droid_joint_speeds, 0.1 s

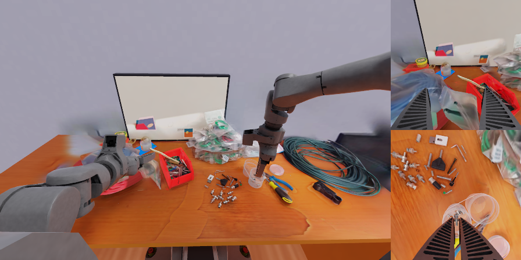R joints 24 -45 -127 -97 53 -56 43, 257 -260 61, 0 0 -100, 93 -36 0, 11. L joints 104 1 -5 -160 -3 79 -3, 252 247 171, 88 -1 -48, 0 -100 1, 119. Base. Camera -240 24 575, 86 -1 -50, -1 -100 1

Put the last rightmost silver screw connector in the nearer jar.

[-0.02, 0.03, 0.03, 0.03, 0.04, -0.01, -0.02, 0.80, 0.00, 0.00, 0.00, 0.00, 0.00, 0.00, 0.00, 0.01, 0.000, 0.000, 0.00]
